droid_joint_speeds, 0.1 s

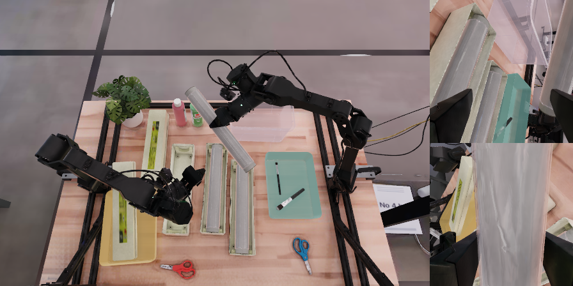R joints -27 107 99 -41 -33 31, 144 12 238, -22 73 -64, 60 -42 -68, 43. L joints -23 94 65 -30 -56 -132, -22 69 187, 64 -61 -47, 20 -46 86, 64. Camera -301 16 1025, 43 0 -90, 0 -100 0

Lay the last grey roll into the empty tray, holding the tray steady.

[0.32, -0.06, -0.91, 1.31, -0.04, 1.30, 1.00, 0.00, 0.00, 0.00, 0.00, 0.00, 0.00, 0.21]
